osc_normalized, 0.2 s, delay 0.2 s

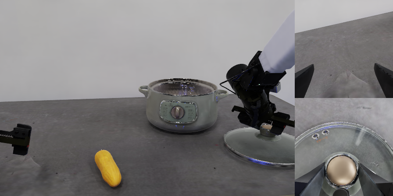R 323 -377 58, 40 -57 -72, -82 -57 0, 45. L 238 290 127, 97 -6 -24, -10 -98 -17, 88. Camera -335 34 365, 95 -10 -29, -10 -99 0

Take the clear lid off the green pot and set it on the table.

[-0.003, 0.002, -0.003, 0.004, 0.004, -0.001, 1.00, 0.000, 0.000, 0.000, 0.000, 0.000, 0.000, -1.00]
